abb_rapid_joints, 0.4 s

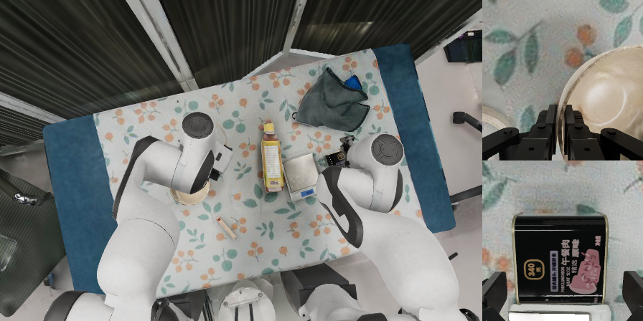R joints -3 2 -9 -151 0 152 22, 419 -340 98, -1 0 -100, -98 -20 1, 85. L joints -10 17 -9 -129 7 131 53, 455 94 85, -21 12 -97, -82 52 24, 5. Camera 353 -18 1321, 9 -1 -100, -11 -99 0
T_ROB_R: MoveAbsJ [-3.2,1.5,-8.7,-150.7,0.1,152.0,21.5], vmax, fine, tool0;
T_ROB_R: g_MoveTo 85.0;
T_ROB_L: MoveAbsJ [-10.2,16.5,-9.2,-129.0,6.6,131.4,52.5], vmax, fine, tool0;
T_ROB_L: g_MoveTo 5.3;

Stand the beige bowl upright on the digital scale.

T_ROB_L: MoveAbsJ [-13.1,13.1,-11.5,-122.1,0.1,120.0,38.4], vmax, fine, tool0;
T_ROB_L: g_MoveTo 0.4;
